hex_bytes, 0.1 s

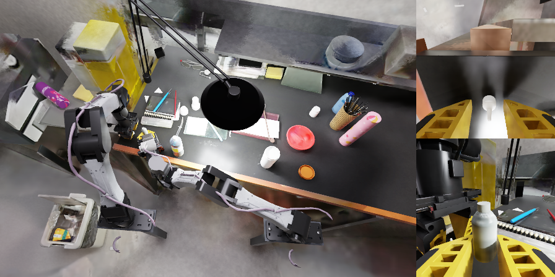R -263 846 460, -36 -13 92, 93 -1 36, 21. L -343 891 494, 0 100 -2, 24 2 97, 32. Camera 908, 0 89 46, 100 0 0

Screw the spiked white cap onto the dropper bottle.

800800800800800800F3F802803806800800800A6E
